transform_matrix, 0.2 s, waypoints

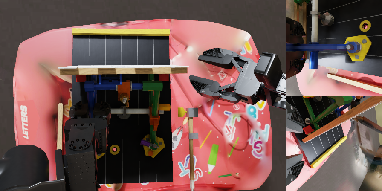R 472 -188 124, 38 75 -55, 89 -46 0, 45. L 377 69 128, 51 0 -86, -1 100 0, 14. Camera 301 7 858, 14 -8 -99, -1 -100 8
right matrix: 0.254 0.889 0.381 0.472 0.484 -0.458 0.746 -0.188 0.838 -0.005 -0.546 0.124; gripper: 0.045
left matrix: -0.862 -0.010 0.506 0.377 -0.010 1.000 0.003 0.069 -0.506 -0.002 -0.862 0.128; gripper: 0.014

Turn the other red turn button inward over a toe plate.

right matrix: 0.253 0.889 0.380 0.472 0.484 -0.457 0.746 -0.188 0.838 -0.005 -0.546 0.124
left matrix: -0.864 -0.008 0.503 0.367 -0.008 1.000 0.003 0.069 -0.503 -0.001 -0.864 0.126; gripper: 0.000
